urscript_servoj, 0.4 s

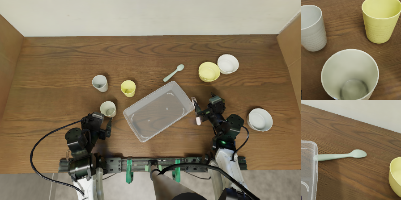R joints -16 50 5 31 -36 -17, 288 -232 165, 91 35 -21, 38 -92 12, 83. L joints 14 9 12 -32 26 20, 210 230 143, 86 -21 -46, -29 -95 -9, 80. Camera 33 15 910, 32 0 -95, -1 -100 0
servoj([-0.2720, 0.8705, 0.0876, 0.5365, -0.6325, -0.2955]) # right
rq_move(28) # right
servoj([0.2358, 0.1627, 0.2075, -0.5639, 0.4497, 0.3501]) # left
rq_move(35) # left

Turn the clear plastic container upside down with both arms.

servoj([-0.3133, 1.2479, 0.3693, 0.4264, -0.9545, -0.7518]) # right
rq_move(50) # right
servoj([0.2425, 0.4178, 0.4009, -0.7933, 0.6412, 0.6840]) # left
rq_move(60) # left
